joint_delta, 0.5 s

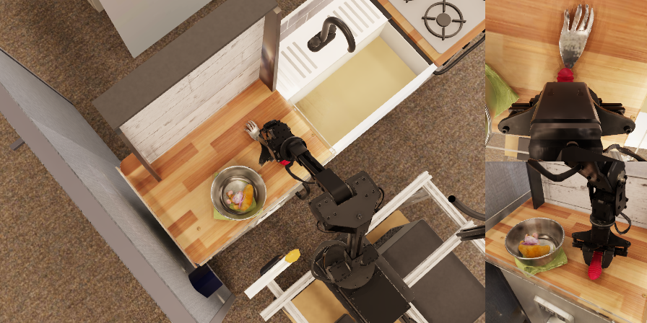R joints -9 16 33 1 41 -22, 282 -44 20, 0 0 -100, 21 -98 1, 21. Camera 122 184 1194, 15 -13 -98, -63 -78 1

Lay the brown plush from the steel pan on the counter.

R498498503500500502523
